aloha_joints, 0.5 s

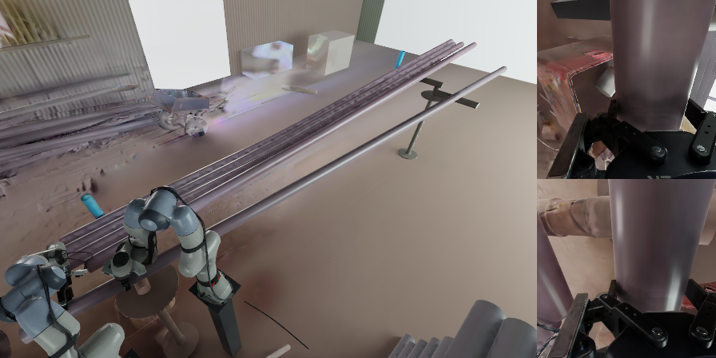R joints 8 10 22 -147 -86 170 38, 383 13 -166, 39 9 -92, -89 27 -35, 88. L joints 4 44 -18 -91 26 82 -92, 471 268 -163, -67 40 -62, -61 16 77, 88. Camera -697 109 1242, 44 -60 -67, -81 -59 0
[0.067, 0.772, -0.312, -1.592, 0.451, 1.428, -1.612, 1.00, 0.145, 0.172, 0.380, -2.566, -1.501, 2.973, 0.669, 1.00]

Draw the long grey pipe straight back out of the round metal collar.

[0.061, 0.780, -0.313, -1.554, 0.449, 1.403, -1.599, 1.00, 0.141, 0.151, 0.388, -2.582, -1.430, 2.977, 0.614, 1.00]
